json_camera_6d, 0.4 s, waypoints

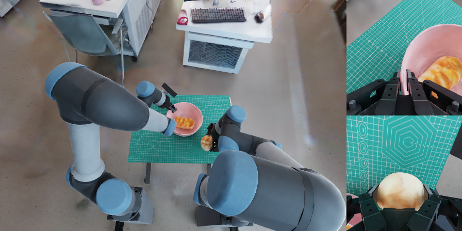R 190 141 1003, -22 52 82, 15 85 -50, 69. L 3 -41 1096, 46 27 84, 59 61 -52, 8. Camera 1002, 2 -51 -86
{"right": {"position": [0.190, 0.141, 1.003], "rotation": [0.964, -0.010, 0.267, 0.146, 0.855, -0.498], "gripper": 0.069}, "left": {"position": [0.003, -0.041, 1.096], "rotation": [0.659, -0.743, -0.118, 0.595, 0.611, -0.523], "gripper": 0.008}}

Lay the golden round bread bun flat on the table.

{"right": {"position": [0.191, 0.143, 1.006], "rotation": [0.966, 0.002, 0.260, 0.134, 0.853, -0.505], "gripper": 0.029}, "left": {"position": [0.002, -0.039, 1.098], "rotation": [0.660, -0.743, -0.112, 0.596, 0.609, -0.523], "gripper": 0.000}}
